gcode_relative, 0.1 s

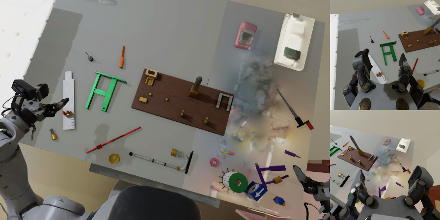R 353 -448 320, 89 37 -26, 38 -92 2, 121. L 361 440 259, 86 -27 -44, -28 -96 4, 78. Camera 242 4 1031, 21 6 -98, 26 -97 0

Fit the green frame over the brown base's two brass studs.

T2 G91 G1 X1.1 Y-0.8 Z-13.3 A0.3 B2.6 C1.3 S60.6
